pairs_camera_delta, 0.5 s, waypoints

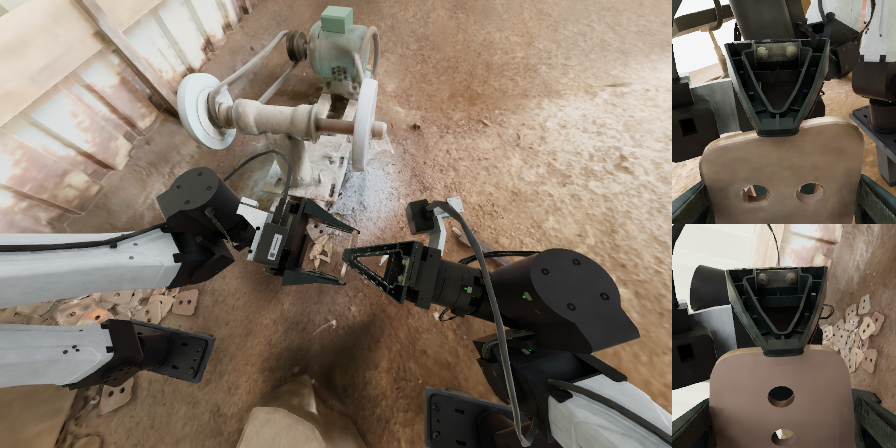R 29 46 278, -94 -24 22, 17 19 97, 69. L 10 42 282, 95 25 -20, -27 95 -13, 69. Camera 601, -9 -41 -91

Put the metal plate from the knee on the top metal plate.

R: position x=+0 y=+0 z=+0 rotation rx=+0.0 ry=-0.1 rz=-0.1 grip=-19 | L: position x=+0 y=+0 z=+0 rotation rx=+0.0 ry=-0.1 rz=+0.0 grip=+15
